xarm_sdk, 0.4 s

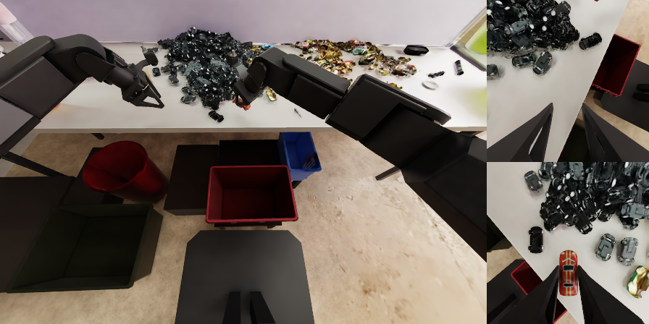R 664 26 62, 32 38 -87, 76 -65 0, 29. L 629 288 85, 22 -44 -87, -89 -45 0, 45. Base. Camera 217 27 424, 49 -2 -87, 0 -100 2
right.set_servo_cartesian([663.9, 25.8, 61.9, -179.9, -29.7, 49.6])
right.set_gripper_position(242)
left.set_servo_cartesian([628.5, 288.4, 85.1, -179.8, -29.3, -63.6])
left.set_gripper_position(379)
base.move(0.0, 0.0, 0.0)

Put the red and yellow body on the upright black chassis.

right.set_servo_cartesian([654.4, 67.2, 68.2, -179.3, -30.4, 50.7])
right.set_gripper_position(214)
left.set_servo_cartesian([628.5, 288.4, 85.0, -179.8, -29.2, -63.6])
left.set_gripper_position(384)
